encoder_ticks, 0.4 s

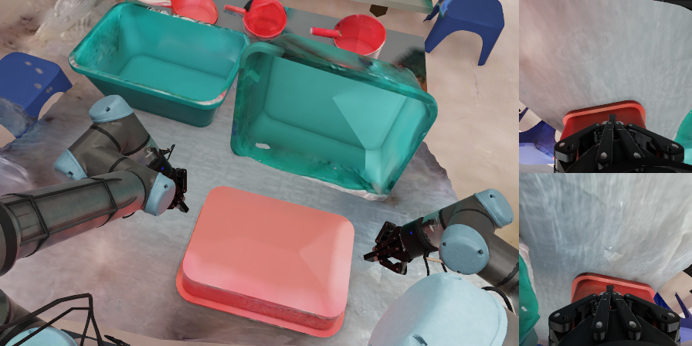R joints 63 -86 125 -108 -68 -136, 406 -258 85, -13 48 -87, -96 -26 0, 1. L joints 77 -84 129 -134 -120 92, 405 219 89, -13 -48 -87, 97 -25 0, 0. Camera -6 1 956, 55 6 -84, 24 -97 9
2766,1067,3471,821,1273,495,1,2925,1090,3517,527,686,3096,0

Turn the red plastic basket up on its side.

2784,1076,3481,797,1280,514,0,2906,1105,3525,494,685,3074,0
